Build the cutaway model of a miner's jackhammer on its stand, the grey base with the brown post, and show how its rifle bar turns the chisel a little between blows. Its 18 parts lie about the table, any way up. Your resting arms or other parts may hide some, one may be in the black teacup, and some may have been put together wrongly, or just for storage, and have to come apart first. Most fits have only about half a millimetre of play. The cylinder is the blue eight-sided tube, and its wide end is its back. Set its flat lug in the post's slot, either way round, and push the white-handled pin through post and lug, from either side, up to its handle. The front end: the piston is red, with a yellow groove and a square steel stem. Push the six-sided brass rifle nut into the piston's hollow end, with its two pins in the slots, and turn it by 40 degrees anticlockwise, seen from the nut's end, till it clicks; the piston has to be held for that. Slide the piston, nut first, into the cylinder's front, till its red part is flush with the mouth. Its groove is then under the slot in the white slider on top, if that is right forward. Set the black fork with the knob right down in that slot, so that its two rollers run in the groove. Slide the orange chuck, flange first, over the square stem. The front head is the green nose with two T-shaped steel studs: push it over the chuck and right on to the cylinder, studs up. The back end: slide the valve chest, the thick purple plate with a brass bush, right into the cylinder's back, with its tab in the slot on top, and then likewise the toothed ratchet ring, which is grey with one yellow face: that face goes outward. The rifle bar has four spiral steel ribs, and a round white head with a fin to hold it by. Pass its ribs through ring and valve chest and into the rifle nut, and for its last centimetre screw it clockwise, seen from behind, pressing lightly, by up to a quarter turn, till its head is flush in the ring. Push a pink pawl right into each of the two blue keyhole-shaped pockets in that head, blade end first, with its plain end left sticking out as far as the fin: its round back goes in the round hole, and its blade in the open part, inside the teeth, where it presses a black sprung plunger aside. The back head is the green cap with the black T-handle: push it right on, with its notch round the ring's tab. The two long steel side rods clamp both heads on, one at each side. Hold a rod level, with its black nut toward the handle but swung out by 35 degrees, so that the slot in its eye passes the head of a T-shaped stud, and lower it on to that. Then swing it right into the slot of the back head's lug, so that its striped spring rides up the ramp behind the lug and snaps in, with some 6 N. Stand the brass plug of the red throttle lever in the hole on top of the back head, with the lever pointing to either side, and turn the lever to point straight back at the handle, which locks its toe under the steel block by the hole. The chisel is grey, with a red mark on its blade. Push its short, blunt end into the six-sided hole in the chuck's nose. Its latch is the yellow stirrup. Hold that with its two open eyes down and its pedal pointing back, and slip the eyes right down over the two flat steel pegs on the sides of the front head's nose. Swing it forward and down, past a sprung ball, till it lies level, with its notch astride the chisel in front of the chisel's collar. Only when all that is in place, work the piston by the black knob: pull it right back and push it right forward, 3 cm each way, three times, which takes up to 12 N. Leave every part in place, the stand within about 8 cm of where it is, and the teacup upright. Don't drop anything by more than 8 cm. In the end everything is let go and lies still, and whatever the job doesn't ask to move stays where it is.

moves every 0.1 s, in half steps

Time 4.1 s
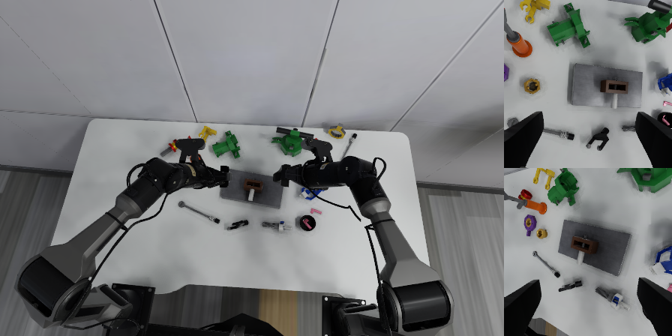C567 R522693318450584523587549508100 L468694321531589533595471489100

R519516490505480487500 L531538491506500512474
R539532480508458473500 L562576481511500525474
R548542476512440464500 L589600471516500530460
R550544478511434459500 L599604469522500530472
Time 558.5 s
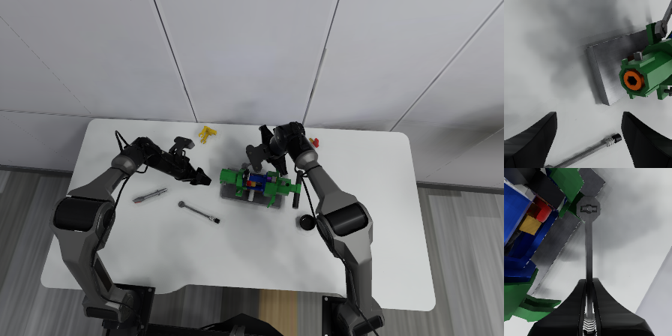C567 R507720347478596516459476588006 L455724329558581495572446456070

R502508500
R502506500
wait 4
R500504500
R503504497498508500495
R504504493496514499495
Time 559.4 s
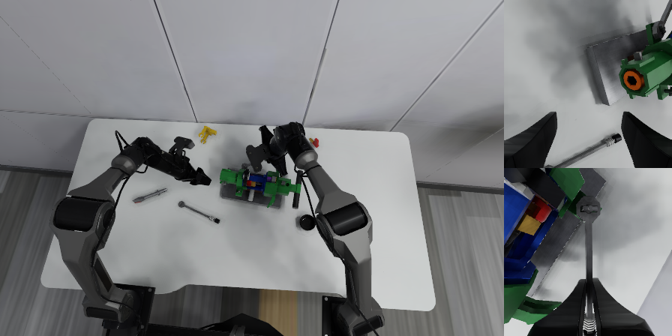C567 R507721347478596516460477589006 L455724329558581495572446456070

R505504487494520499495
R505502485495524497495
R508500483497526497495
R508500483497526497495
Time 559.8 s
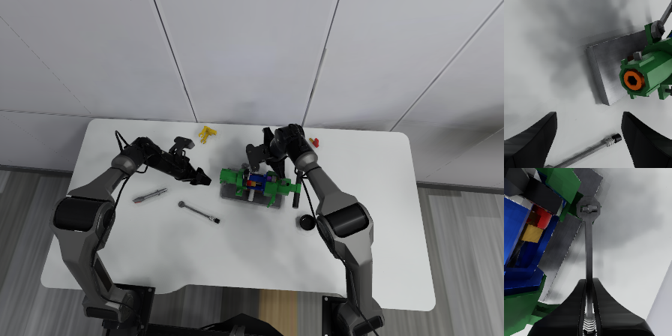C567 R508721344480597515473480594006 L455724329558581495572446456070

R507498485498524498495
R507498487501522496495
R505498487503520497495
R505498489503520497495
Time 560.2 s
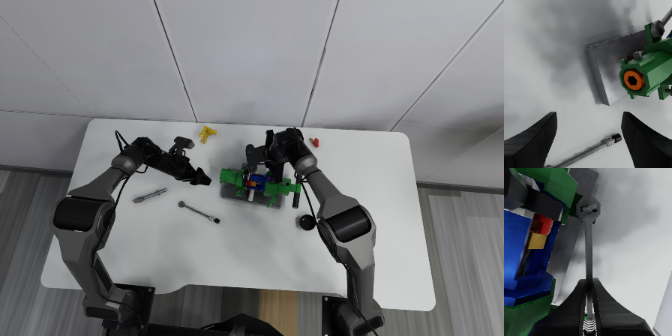C567 R508721342483597516484481597006 L455724329558581495572446456070

R505498489503520497495
R505498489502520498495
R502498490502518498495
R502500490502516498495
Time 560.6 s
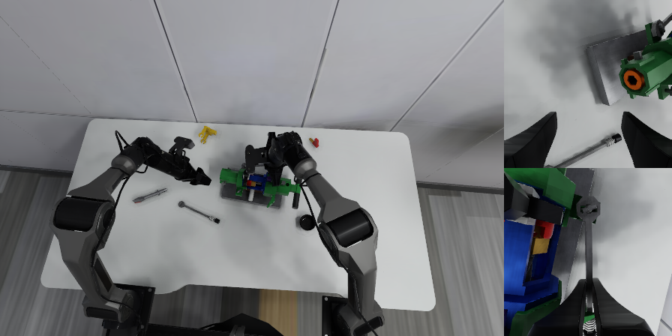C567 R509721341485597518493480598006 L455724329558581495572446456070

R502500490500516498495
R504500493500514498495
R503500495500508498495
R503500497502506498495
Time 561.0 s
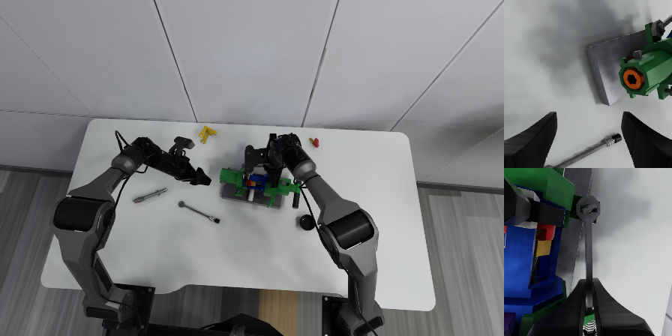C567 R509721340486597519498481598006 L455724329558581495572446456070

hold
hold
hold
hold
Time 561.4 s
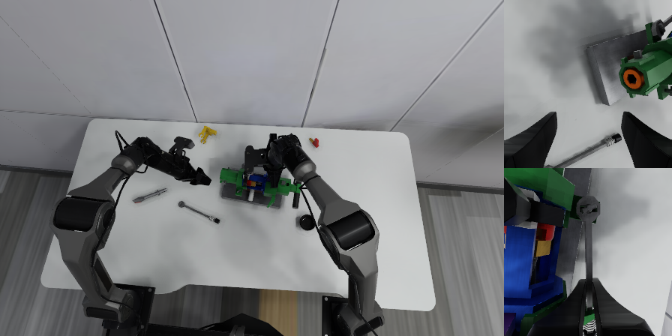C567 R509721339486597520498480598006 L455724329558581495572446456070

hold
hold
hold
hold
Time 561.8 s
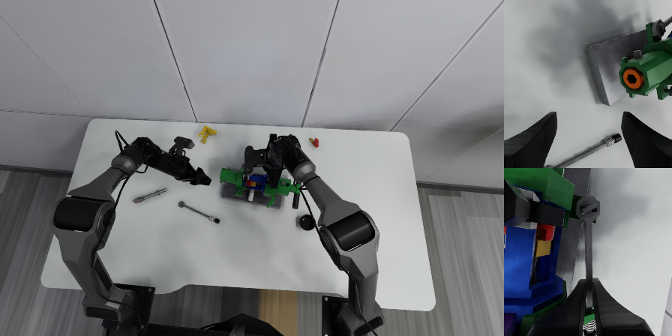C567 R509721339487597520499479598006 L455724329558581495572446456070

hold
R500500500498502500514
R500498500498500500509
R500498500500500500505
